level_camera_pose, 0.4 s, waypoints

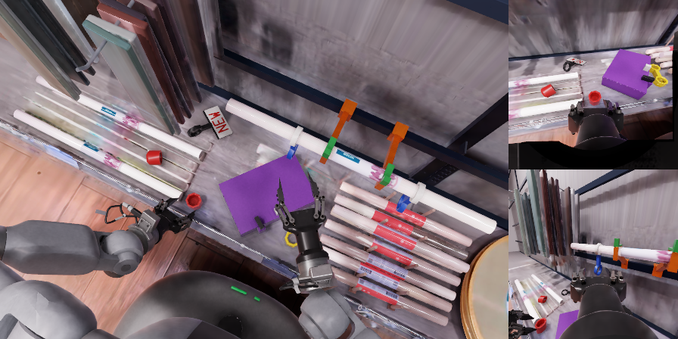R 90 925 263, -17 10 98, 98 -4 17, 64. L -200 1230 268, 35 76 54, 82 2 -57, 62. Camera 1291, 0 96 29, 100 0 0
R522731316483510598598496517064 L450808317535576554582502443062

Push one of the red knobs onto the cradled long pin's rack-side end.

R531750298463535586588484544064 L454815321532576557586502449063
